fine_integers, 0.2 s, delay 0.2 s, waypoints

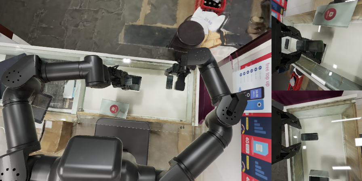R 480 -328 57, 0 0 -100, 9 100 0, 63. L 405 -48 84, 7 -39 -92, 98 21 -2, 45. Camera 215 -100 1006, 15 0 -99, 10 -100 1
48033,-32760,5719,1405,31365,16,6273,40547,-4828,8450,17653,21920,-3800,4500

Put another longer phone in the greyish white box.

48077,-32858,5063,1249,31406,21,6348,39887,-7177,8518,19177,20679,-4258,3232
